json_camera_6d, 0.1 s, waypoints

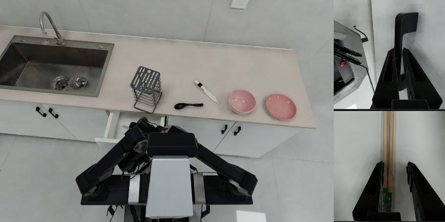R -166 126 1239, -48 2 88, 38 -89 23, 26. L -209 247 1131, -19 -10 98, 9 -99 -9, 8. Camera 988, 2 -48 -88
{"right": {"position": [-0.166, 0.126, 1.239], "rotation": [-0.789, -0.450, -0.419, 0.385, -0.893, 0.234], "gripper": 0.026}, "left": {"position": [-0.209, 0.247, 1.131], "rotation": [-0.979, -0.067, -0.194, 0.085, -0.993, -0.085], "gripper": 0.008}}

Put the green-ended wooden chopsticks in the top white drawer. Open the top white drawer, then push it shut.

{"right": {"position": [-0.165, 0.112, 1.212], "rotation": [-0.788, -0.455, -0.416, 0.390, -0.890, 0.235], "gripper": 0.027}, "left": {"position": [-0.209, 0.249, 1.132], "rotation": [-0.979, -0.073, -0.189, 0.088, -0.994, -0.071], "gripper": 0.000}}
